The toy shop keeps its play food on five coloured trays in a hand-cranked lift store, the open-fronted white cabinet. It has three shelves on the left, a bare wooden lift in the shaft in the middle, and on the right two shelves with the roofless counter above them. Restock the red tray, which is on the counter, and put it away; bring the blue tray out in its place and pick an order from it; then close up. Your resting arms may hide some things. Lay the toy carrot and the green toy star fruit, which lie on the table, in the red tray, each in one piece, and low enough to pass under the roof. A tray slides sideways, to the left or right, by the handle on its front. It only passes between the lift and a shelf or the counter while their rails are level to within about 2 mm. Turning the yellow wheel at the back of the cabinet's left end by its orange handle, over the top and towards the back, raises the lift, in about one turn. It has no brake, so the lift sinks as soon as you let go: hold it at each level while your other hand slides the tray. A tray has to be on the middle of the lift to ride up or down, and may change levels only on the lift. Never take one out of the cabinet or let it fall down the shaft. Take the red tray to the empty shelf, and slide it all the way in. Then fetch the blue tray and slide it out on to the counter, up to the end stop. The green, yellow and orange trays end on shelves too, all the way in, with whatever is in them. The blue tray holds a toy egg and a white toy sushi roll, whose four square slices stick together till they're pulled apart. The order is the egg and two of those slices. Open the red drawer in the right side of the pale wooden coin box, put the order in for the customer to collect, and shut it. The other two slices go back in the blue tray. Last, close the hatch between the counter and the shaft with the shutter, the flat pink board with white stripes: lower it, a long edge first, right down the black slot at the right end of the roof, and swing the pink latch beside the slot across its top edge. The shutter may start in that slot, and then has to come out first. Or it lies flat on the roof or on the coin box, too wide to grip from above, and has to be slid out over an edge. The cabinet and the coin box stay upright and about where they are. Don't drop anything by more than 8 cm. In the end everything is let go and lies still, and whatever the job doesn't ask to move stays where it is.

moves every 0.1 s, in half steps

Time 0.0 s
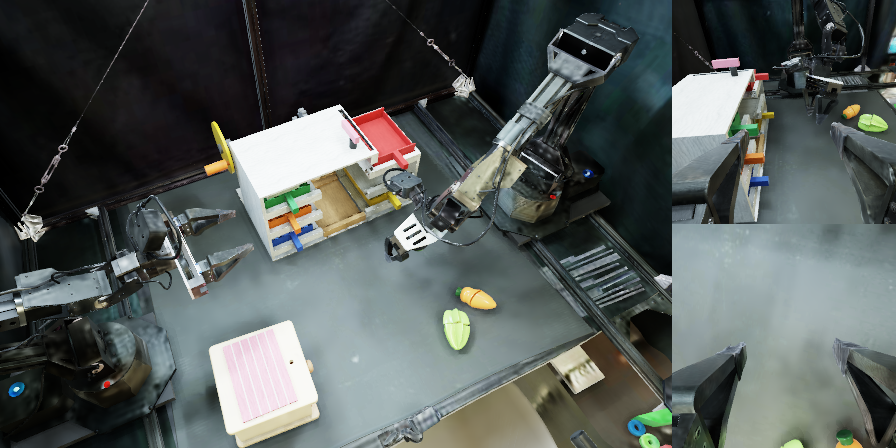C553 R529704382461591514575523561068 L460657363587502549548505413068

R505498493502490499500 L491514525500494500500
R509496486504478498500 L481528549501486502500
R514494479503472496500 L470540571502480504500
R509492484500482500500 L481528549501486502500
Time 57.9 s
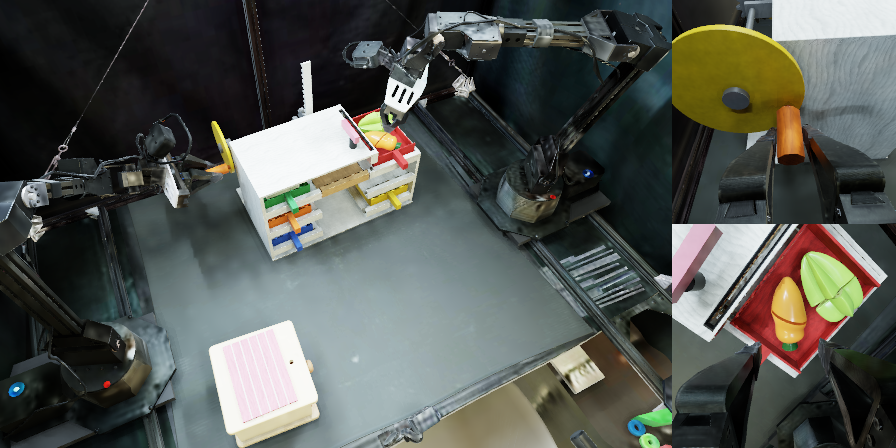C553 R525662432475595516541495591044 L437683419582535544547501412020

R512498455529522521500
R511502460530524522500
R512508462530522522500
R511512465528522523494
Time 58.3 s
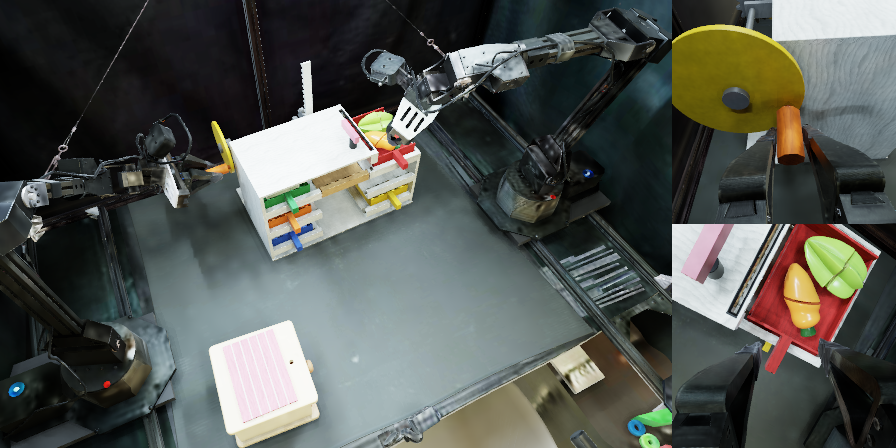C553 R527663424467587536557488581042 L437683419582535544547501412020

R512516467530522522494
R514520470530522522494
R514524470531520524500
R513526473532520526500
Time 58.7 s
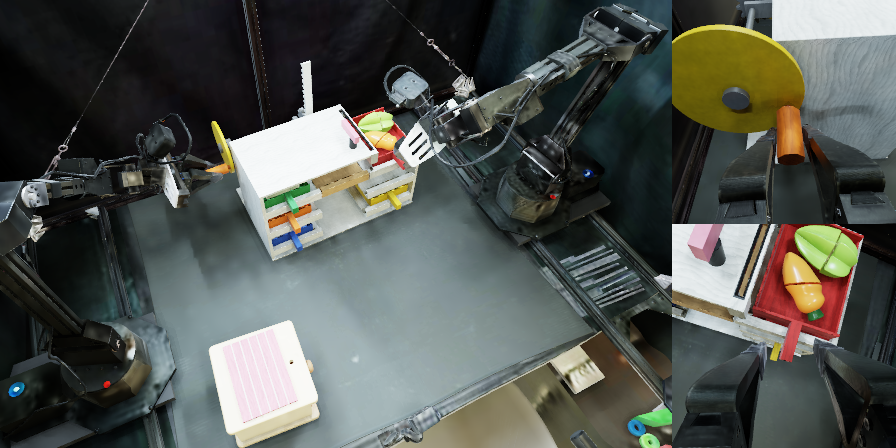C553 R530666418461574555572487569036 L437683419582535544547501412020

R511528474530518527500
R506518486523510517500
R505516488522510516500
R506516490521512518500
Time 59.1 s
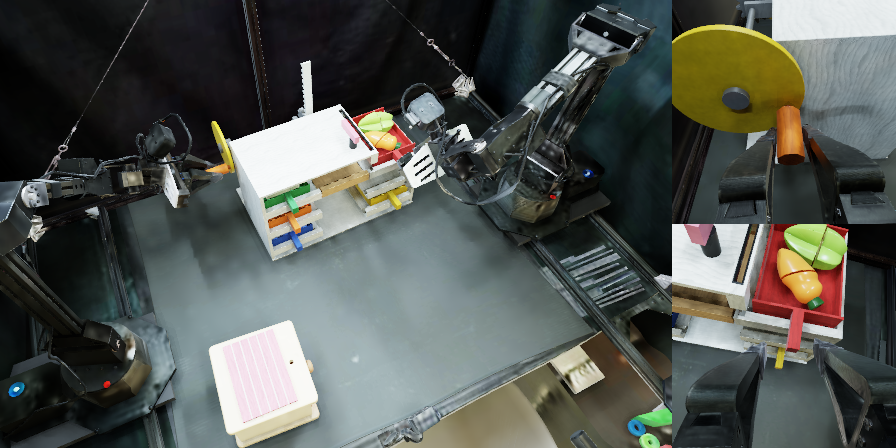C553 R532669414458562567580489559036 L437683419582535544547501412020

R507516487520510516500
R503516489520508516500
R503514496520508516500
R504514498521508518500
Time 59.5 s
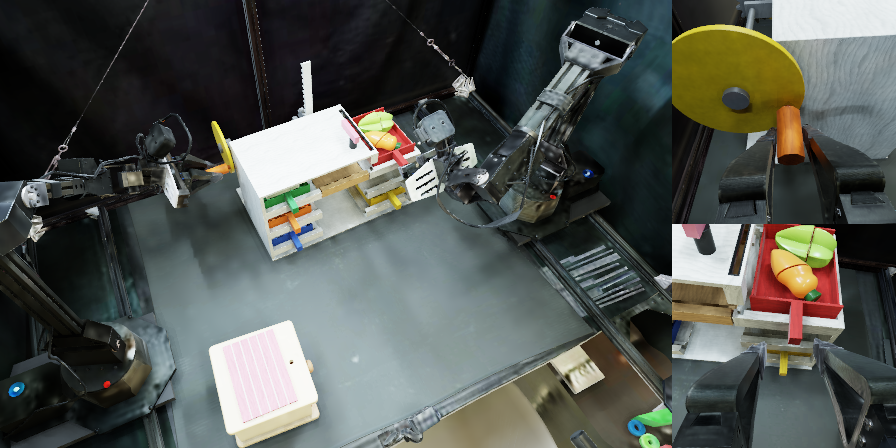C553 R533671413457551575585493553036 L437683419582535544547501412020

R503510496516506514500
R502510499517508516500
R498512505522510520500
R498510505521508518500
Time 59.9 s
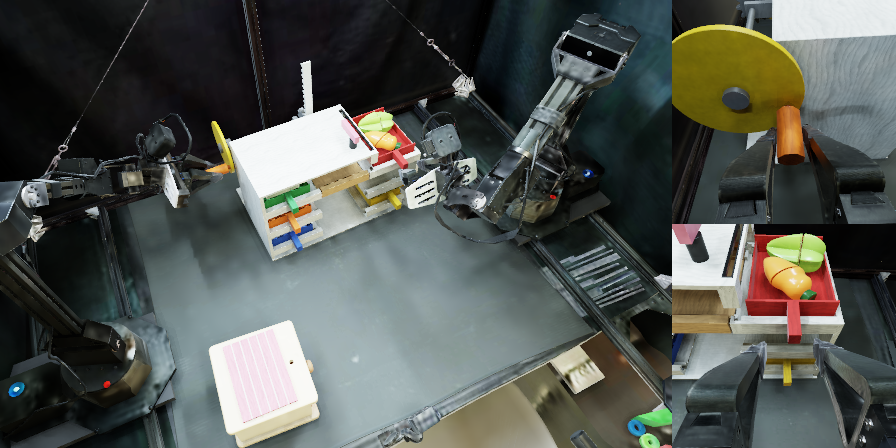C553 R533673413458539582589499546036 L437683419582535544547501412020

R499506503515504510500
R498502501509500504500
R498500501507498501500
R500500500505496502500
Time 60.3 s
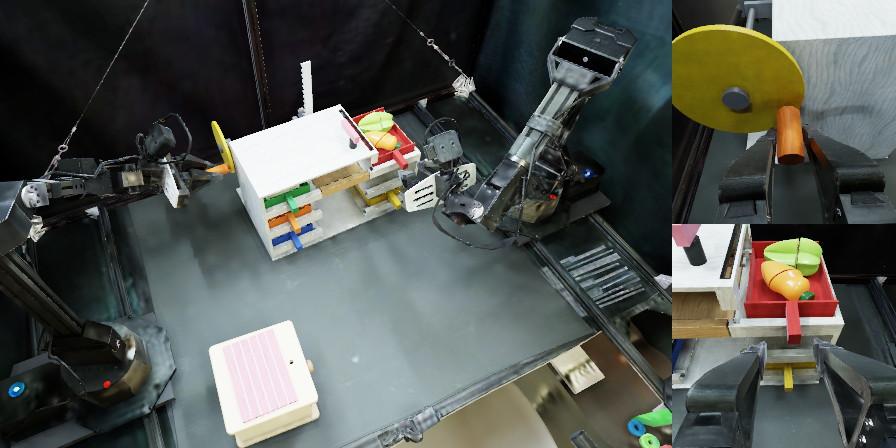C553 R533674413458536584590500545036 L437683419582535544547501412020

R500500500505498502500
hold
hold
hold
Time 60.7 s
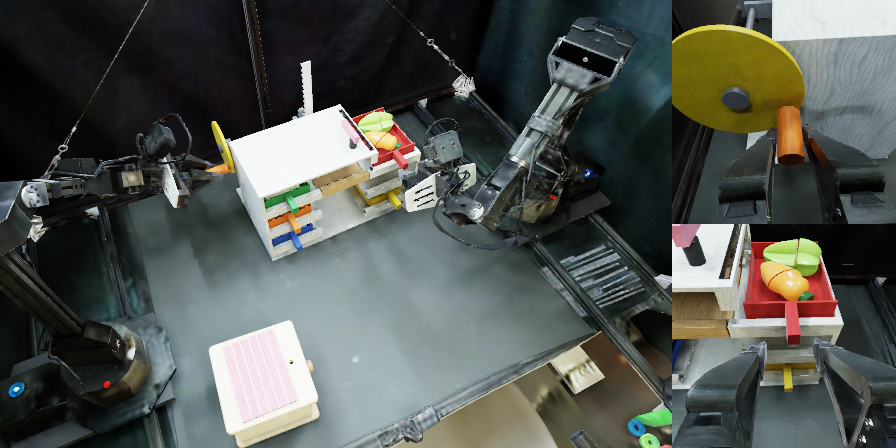C553 R533674413458535584590500544036 L437683419582535544547501412020

R492508520504498500500 L498504501
R486518542506498499500 L499508503
R479520545 L498508501
R477516542 L498508501
